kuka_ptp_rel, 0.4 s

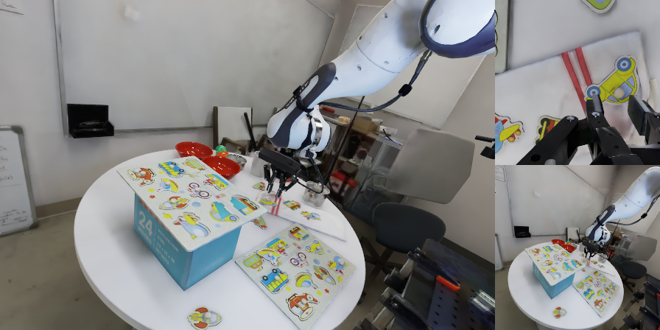R joints 1 59 -17 -95 28 150 48, 632 -175 56, 2 0 -100, 98 17 2, 32. Camera 254 499 485, 56 -72 -42, -69 -68 24

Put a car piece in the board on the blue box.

PTP_REL {A1 -0.38, A2 1.89, A3 0.28, A4 1.76, A5 0.29, A6 -0.11, A7 0.41}
GRIP(30.6)
